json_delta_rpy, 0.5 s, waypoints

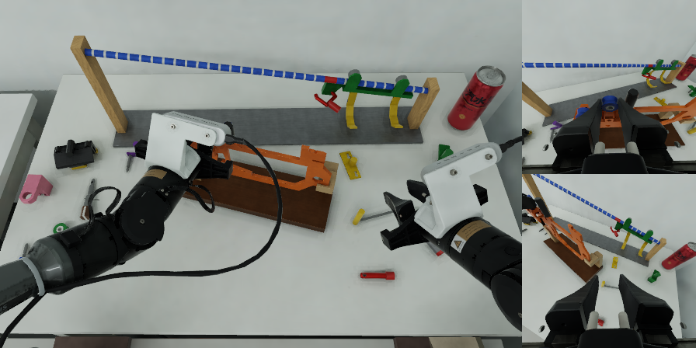R 249 -201 204, 76 26 -60, 41 -91 12, 31. L 356 98 208, 90 -25 -37, -27 -96 -2, 24. Camera -4 -7 705, 50 2 -87, 1 -100 -1

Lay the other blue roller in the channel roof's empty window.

{"right": {"position": {"x": 0.0, "y": -0.2, "z": -0.2}, "rotation": {"roll": -0.1, "pitch": 0.1, "yaw": 0.0}, "grip": 0.34}, "left": {"position": {"x": -1.1, "y": 2.0, "z": -5.3}, "rotation": {"roll": -0.2, "pitch": 0.4, "yaw": 0.2}, "grip": 0.21}}
